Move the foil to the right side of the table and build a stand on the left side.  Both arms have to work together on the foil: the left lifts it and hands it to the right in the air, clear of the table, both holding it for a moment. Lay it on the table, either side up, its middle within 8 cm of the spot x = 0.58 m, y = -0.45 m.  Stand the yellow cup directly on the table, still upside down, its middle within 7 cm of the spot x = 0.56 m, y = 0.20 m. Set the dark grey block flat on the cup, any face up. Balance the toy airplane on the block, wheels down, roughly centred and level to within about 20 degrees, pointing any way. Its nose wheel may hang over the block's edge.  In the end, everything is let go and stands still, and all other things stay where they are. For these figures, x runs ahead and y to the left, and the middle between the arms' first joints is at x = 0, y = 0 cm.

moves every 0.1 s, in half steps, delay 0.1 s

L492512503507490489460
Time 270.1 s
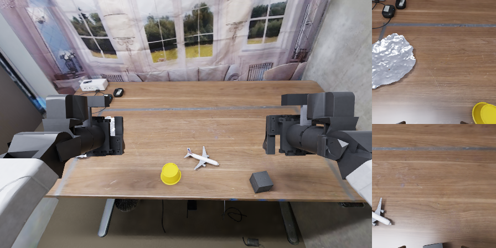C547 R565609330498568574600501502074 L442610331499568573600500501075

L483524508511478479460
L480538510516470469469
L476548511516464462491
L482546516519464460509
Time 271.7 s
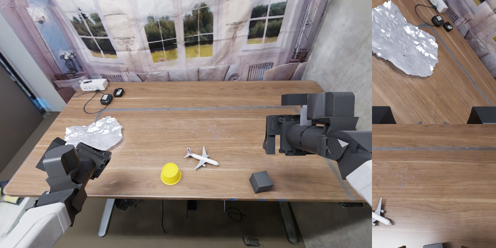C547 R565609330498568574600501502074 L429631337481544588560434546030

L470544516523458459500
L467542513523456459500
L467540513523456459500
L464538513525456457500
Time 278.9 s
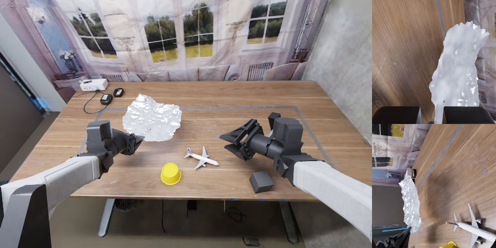C547 R529623345441537572541590488050 L458634360521553582526416547002

R474512500496498521500 L568488477490534503498
R476510499495498519500 L558500477488530501498
R475516497495498519500 L561498480487530503498
R478518495494498515500 L552498485491524502498
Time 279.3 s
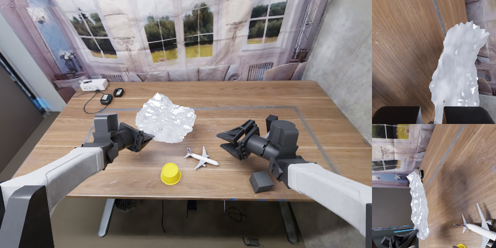C547 R526623347438531572532594488050 L468631358533556576535418546002

R479518493494498512500 L544500485493522501498
R482516494493496511500 L536502484494518502498
R484518492493496511500 L534502488494518502498
R485522491492496509500 L535496490496516501498
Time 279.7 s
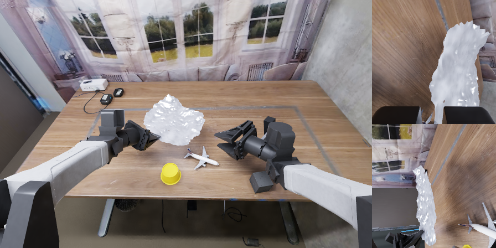C547 R524623347437527572527595488050 L473631357540559570540420545002

R484522490492498509500 L532494492497514500498
R484522490493496508500 L529494492497512500498
R484522490493496508500 L529496492497512500498
R487524490493498508500 L529496492497512500498
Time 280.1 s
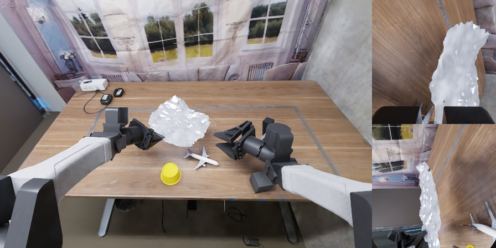C547 R523623348436525572524596488050 L477630356543561567543421544002

R489522489492498506500 L523496494497510500498
R489522489491496505500 L516496495499508498498
R490520490492496503500 L512496496
R491522489492496503500 L509498495
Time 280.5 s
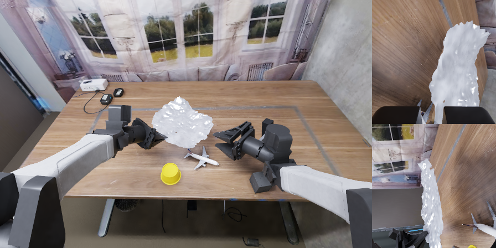C547 R523623348436524572522597487050 L479630356546562564545422543002

R491518489494496502500 L509498498
R495512491 L509498498
R496504495 L507498499
L507498499
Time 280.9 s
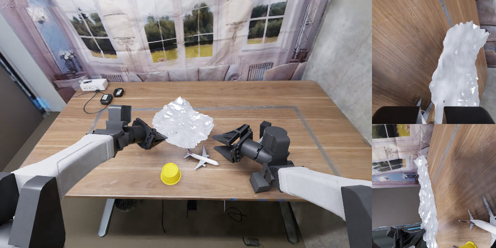C547 R522626347434525571521597485050 L479630356547562563545422543002

L504498499
L501498502
hold
hold
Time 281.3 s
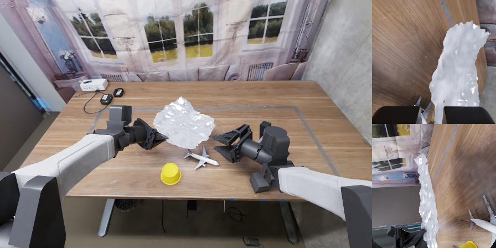C547 R521626347434525571521597485050 L480630355547562563545422543002

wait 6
R485512517500502500500
R472520529
R474518531
R477500541504506502500
R482480548510508503500
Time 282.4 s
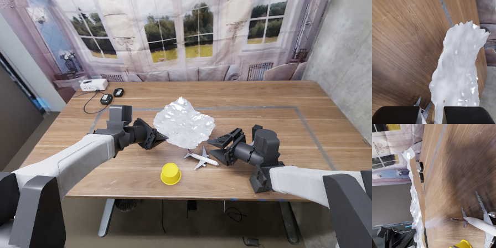C547 R517632347433529568522596481050 L480630355547562563545422543002

R481474550512508503500
R483480544510506503500
R487484538508506501500
R491484537506506501500
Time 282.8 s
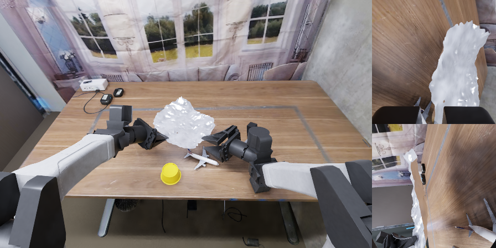C547 R513633352433527569521596483050 L480630356547561563545422542002

R492482535506506501500
R495482529507506502500
R494484528506506501500
R494488528506504501500
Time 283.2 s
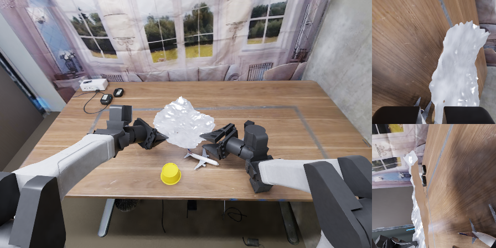C547 R512633354433527570521596483050 L480630356547561563545421542002

R491486527506504501500
R496482524506504501500
R499482521506504501500
R502480519506504501460
